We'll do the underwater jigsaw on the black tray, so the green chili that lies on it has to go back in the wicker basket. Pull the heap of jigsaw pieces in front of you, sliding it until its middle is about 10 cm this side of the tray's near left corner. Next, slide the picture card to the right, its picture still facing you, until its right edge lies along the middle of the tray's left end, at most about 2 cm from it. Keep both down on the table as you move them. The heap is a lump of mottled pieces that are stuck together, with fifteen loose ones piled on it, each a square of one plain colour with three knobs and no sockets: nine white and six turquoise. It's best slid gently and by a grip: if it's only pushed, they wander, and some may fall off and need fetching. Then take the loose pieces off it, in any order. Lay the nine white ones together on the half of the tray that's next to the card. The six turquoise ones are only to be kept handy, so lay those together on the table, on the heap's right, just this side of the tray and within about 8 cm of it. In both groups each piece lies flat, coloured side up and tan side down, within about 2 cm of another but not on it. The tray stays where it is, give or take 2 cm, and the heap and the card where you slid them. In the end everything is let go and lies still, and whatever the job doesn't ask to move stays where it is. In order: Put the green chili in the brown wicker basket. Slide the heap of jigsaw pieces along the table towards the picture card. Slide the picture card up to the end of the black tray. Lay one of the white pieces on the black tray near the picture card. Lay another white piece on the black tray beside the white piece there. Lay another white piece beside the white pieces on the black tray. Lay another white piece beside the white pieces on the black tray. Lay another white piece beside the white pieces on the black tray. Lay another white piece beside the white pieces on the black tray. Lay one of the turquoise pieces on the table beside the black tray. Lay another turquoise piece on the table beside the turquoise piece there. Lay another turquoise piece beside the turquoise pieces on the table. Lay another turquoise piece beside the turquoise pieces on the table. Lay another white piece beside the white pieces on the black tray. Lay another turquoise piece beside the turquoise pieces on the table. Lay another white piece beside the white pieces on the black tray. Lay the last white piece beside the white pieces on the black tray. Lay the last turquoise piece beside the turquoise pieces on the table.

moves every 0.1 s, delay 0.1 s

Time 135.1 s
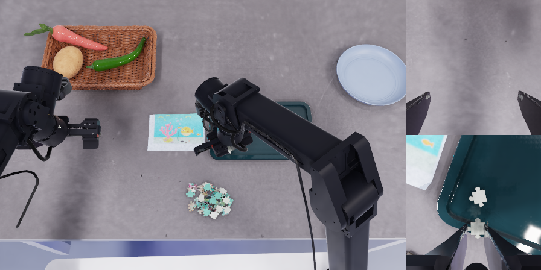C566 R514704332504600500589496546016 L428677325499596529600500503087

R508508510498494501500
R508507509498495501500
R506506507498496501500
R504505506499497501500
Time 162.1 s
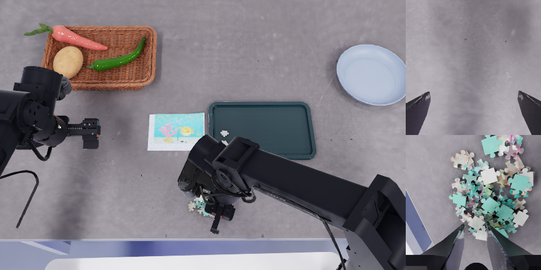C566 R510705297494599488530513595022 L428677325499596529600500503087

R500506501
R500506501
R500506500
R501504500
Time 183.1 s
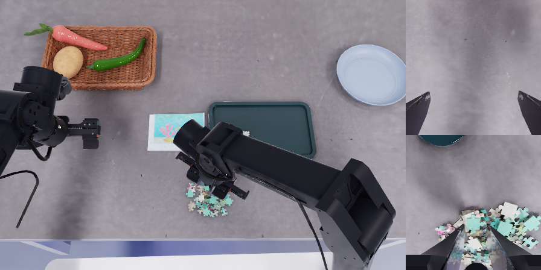C566 R501706309492600497586505449021 L428677325499596529600500503087

R501507500
R501505500
R502504500
R502503500
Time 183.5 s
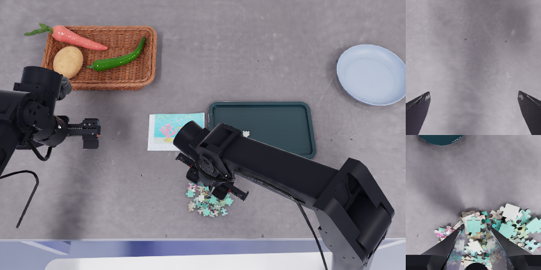C566 R501707309492600497586505449021 L428677325499596529600500503087

R502503500
R501502501
R501502501
hold
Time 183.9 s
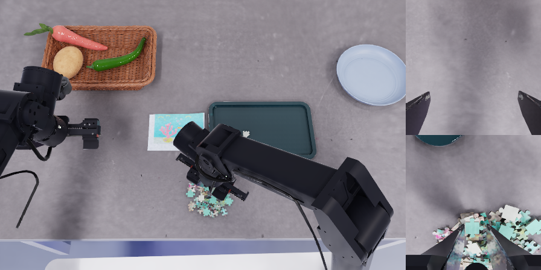C566 R501708309493600497586504449021 L428677325499596529600500503087

hold
hold
R500500500500500500495
R500500500500500500495
R500500500500500500495
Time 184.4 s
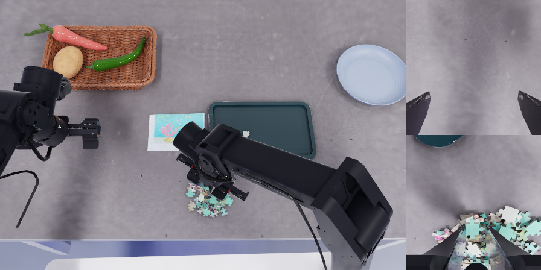C566 R501708309493600497586504449017 L428677325499596529600500503087

R500500500500500500495
R500500500500500500495
hold
R501497500500500500509
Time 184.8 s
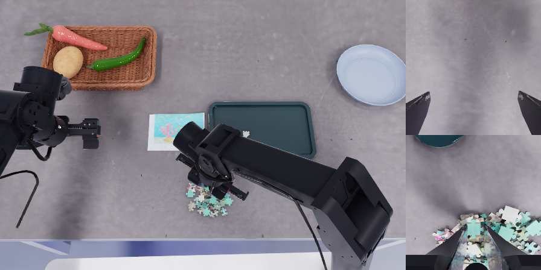C566 R501708309493600497586504449016 L428677325499596529600500503087

R501494500
R500494500
R500495500
R500497500
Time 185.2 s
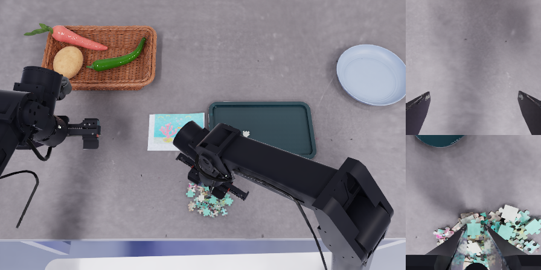C566 R501707309493600497586504449016 L428677325499596529600500503087

R500497500
R500497500
hold
hold
hold
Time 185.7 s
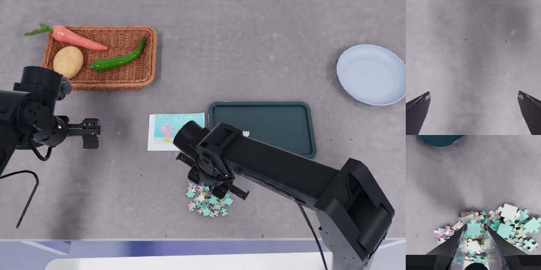C566 R502706309493600497586505449016 L428677325499596529600500503087

hold
R500496500
R500492500
R510492505500499499500
R520495509
R530498514499498497500
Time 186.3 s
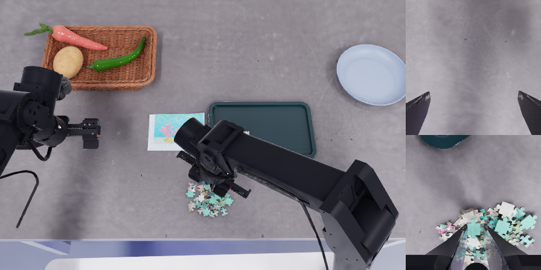C566 R503704310493600497586505450016 L428677325499596529600500503087

R534501515499497497500
R532502513500497497500
R520502508500497498500
R515505506500497498500
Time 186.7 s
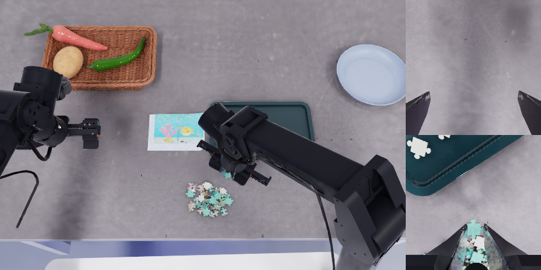C566 R515703317497600497587502451016 L428677325499596529600500503087

R514508505500497498500
R515509506
R512508506
R509507505
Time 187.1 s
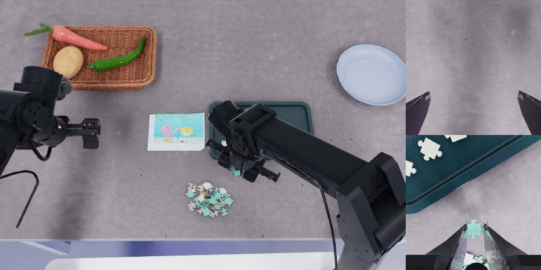C566 R520706318499600497588500453016 L428677325499596529600500503087

R508506505500499499500
R507506504
R504505502
R503506502
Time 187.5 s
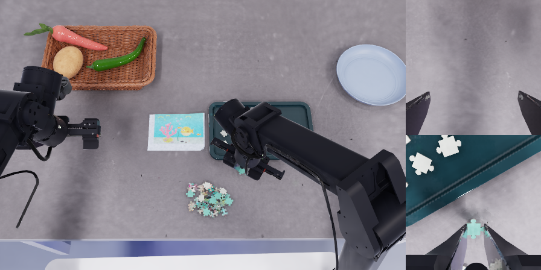C566 R522707320499600497588499453016 L428677325499596529600500503087

R503508502
R504509502
R502506501500499500514
R500504501500499500505
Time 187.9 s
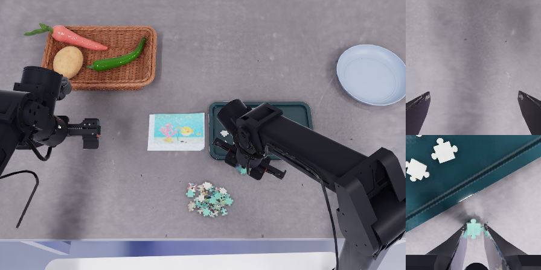C566 R523708320500600497589499454019 L428677325499596529600500503087

R500503500
R500503500
R500503500
R500503500
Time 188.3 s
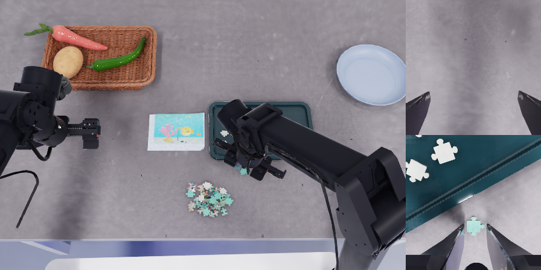C566 R523709321499600497589499454022 L428677325499596529600500503087

hold
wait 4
R500496500
R500492500
R495488492501499502500
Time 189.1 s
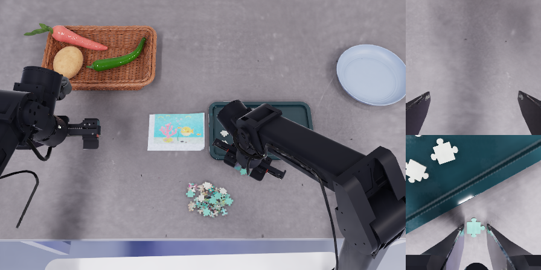C566 R523709321500600497589499454022 L428677325499596529600500503087

R491487483502498504500
R486490474502498506500
R483494473502498507500
R484496477502499507500
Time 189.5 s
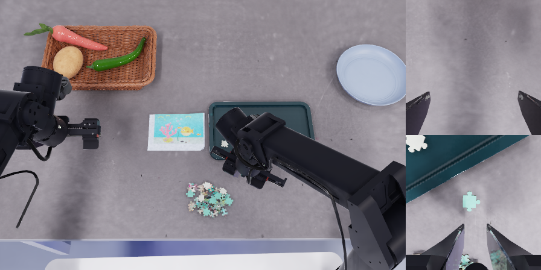C566 R520705312495600499590504458022 L428677325499596529600500503087

R486496482501500506500
R489497486501500505500
R491497488501500505500
R492497490501500504500
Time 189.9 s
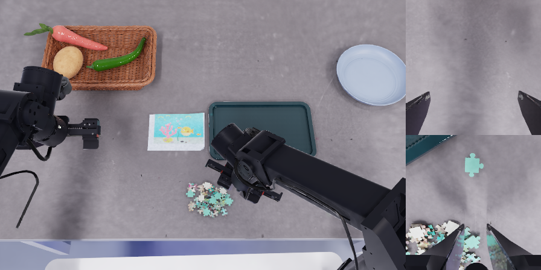C566 R518705307491600500591509459022 L428677325499596529600500503087

R492497492501500504500
R493498493501500503500
R494497493500500503500
R494497493500500503500
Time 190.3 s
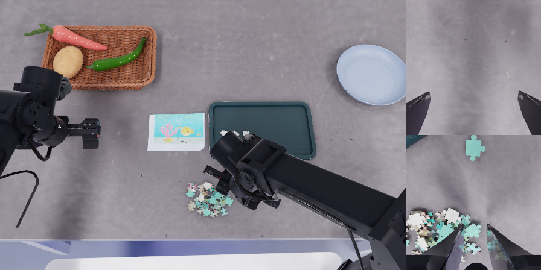C566 R516705303488599501591512460022 L428677325499596529600500503087

R494497493500500503500
R495498496
R497498498
R498498499
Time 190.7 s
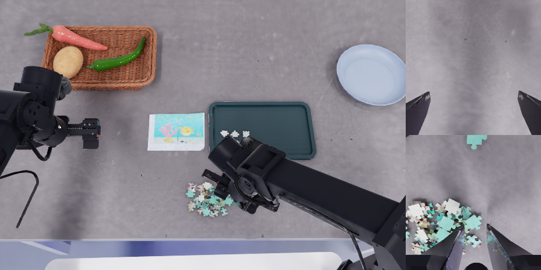C566 R515705302487599501591513460022 L428677325499596529600500503087

R498498499
R497498499
R497498499
R498498500
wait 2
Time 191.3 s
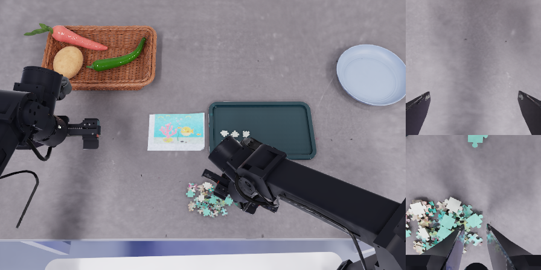C566 R515704301486599501590514460022 L428677325499596529600500503087

hold
R499503501
R499506501
R498509501
R499510500
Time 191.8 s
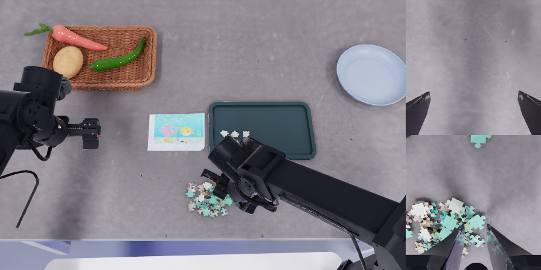C566 R514705302485599502590515460022 L428677325499596529600500503087

R499508500
R500506500
R500506500
R500506499
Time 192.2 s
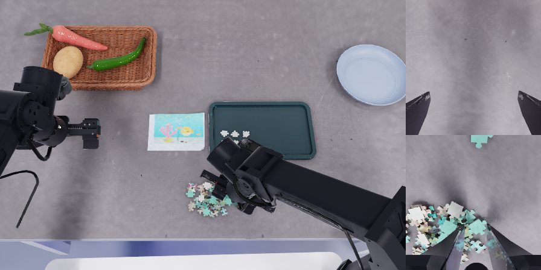C566 R514707302485599502590515460022 L428677325499596529600500503087

R500504499
R500503499
R501503499
R501502499
